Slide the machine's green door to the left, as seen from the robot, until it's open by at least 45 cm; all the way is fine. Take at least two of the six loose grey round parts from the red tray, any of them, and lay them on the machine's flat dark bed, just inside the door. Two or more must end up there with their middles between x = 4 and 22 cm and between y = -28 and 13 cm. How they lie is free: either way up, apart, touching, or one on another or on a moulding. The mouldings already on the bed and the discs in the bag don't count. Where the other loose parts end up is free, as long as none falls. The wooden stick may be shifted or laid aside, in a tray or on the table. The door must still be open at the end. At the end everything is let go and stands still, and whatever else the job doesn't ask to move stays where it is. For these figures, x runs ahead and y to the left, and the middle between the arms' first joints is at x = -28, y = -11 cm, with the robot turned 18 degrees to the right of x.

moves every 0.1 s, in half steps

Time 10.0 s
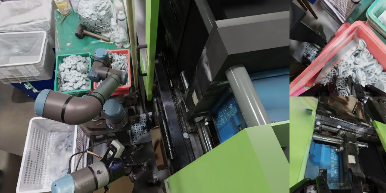C565 R502693280575551541452500588050 L440813431502600502425500566029

R497484436501518498500 L500468500
R499490465501510498500 L500482500
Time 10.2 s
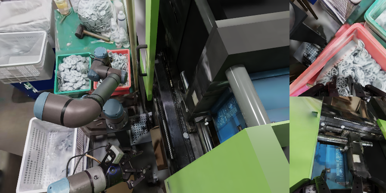C565 R502692276578550538456501590052 L440811430502600502425500566029

R499494481 L501490503
R499496490 L501494503
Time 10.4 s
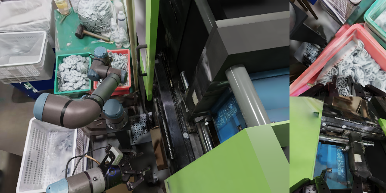C565 R502692274578550537457501590052 L440811430502600502425500566029

R498498495 L501496503
hold
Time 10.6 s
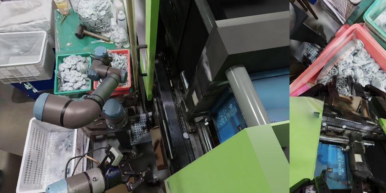C565 R502692274578550537457501590052 L440810431502600502425500566029

hold
hold
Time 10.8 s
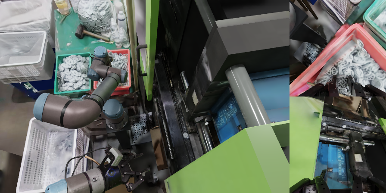C565 R502692274578550537457500590052 L440810431502600503425500566029

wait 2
L505486491503510499490
L509470484507522499490
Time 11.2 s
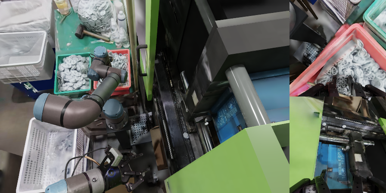C565 R502691274578550537457500590052 L440810431502600503426500567029

L519436467515546497490
L527408451521568496490
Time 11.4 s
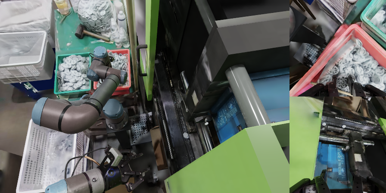C565 R502691274578550537457500590052 L441806429503600505431498573029

L532386438526584494490
L536374431529594493490
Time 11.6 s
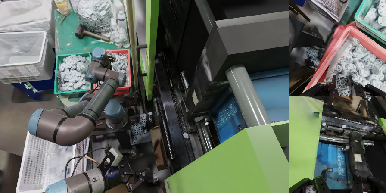C565 R502691274578550537457500590052 L443800426506599510444495583029

L544368426530600492490
L548368419528602491490
